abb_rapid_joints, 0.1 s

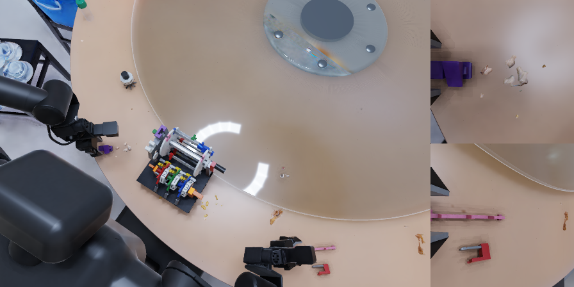R joints 27 -78 37 -120 -94 -44 -66, 245 -496 60, 40 -59 -70, -81 -58 2, 43. L joints 81 103 37 -131 79 53 20, 181 318 37, -2 -1 -100, -77 -64 2, 47. Camera 162 -221 1010, 26 16 -95, 52 -85 0
T_ROB_R: MoveAbsJ [27.4,-78.2,37.1,-120.3,-93.8,-43.5,-66.0], vmax, fine, tool0;
T_ROB_R: g_MoveTo 43.3;
T_ROB_L: MoveAbsJ [80.5,102.6,36.9,-131.4,79.3,53.3,19.7], vmax, fine, tool0;
T_ROB_L: g_MoveTo 47.1;

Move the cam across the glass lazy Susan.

T_ROB_R: g_MoveTo 44.4;
T_ROB_L: MoveAbsJ [82.2,104.0,36.6,-130.0,78.9,51.5,19.9], vmax, fine, tool0;
T_ROB_L: g_MoveTo 47.7;
